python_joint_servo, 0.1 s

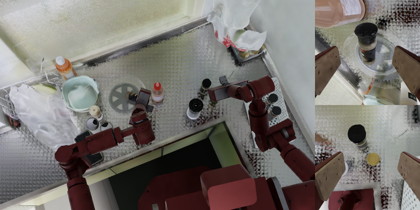R joints 150 -99 -100 -92 -2 122 8, 476 -188 173, 42 3 -91, 7 -100 0, 62. L joints 13 81 -6 -93 -46 86 39, 506 146 122, 46 -7 -89, -75 51 -43, 61. Camera 66 167 1497, 29 -6 -96, -22 -98 0
right.servo_j([2.614, -1.734, -1.738, -1.605, -0.039, 2.131, 0.137])
right.gripper.move(0.062)
left.servo_j([0.219, 1.418, -0.109, -1.628, -0.795, 1.508, 0.675])
left.gripper.move(0.061)

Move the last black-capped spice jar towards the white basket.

right.servo_j([2.619, -1.765, -1.757, -1.500, -0.031, 2.023, 0.141])
left.servo_j([0.227, 1.411, -0.105, -1.629, -0.799, 1.497, 0.683])
left.gripper.move(0.062)
